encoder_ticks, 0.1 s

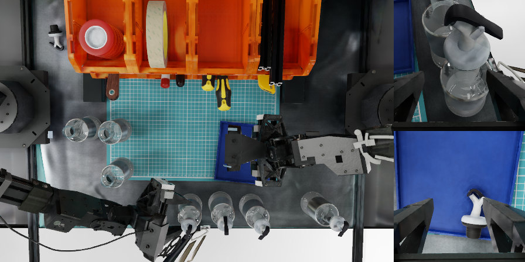R joints 14 -1 37 5 39 13, -96 -133 95, -12 24 -96, 99 -2 -13, 45. L joints -36 11 30 103 19 -117, -241 30 130, -19 -80 -57, -97 24 -1, 56. Camera -1 4 866, -7 0 -100, 1 -100 0
2207,2033,2468,2103,2496,2199,45,1635,2173,2391,3220,2267,722,56

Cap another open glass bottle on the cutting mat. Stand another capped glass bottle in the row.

2213,2051,2440,2089,2586,2226,47,1601,2089,2454,3137,2287,788,56
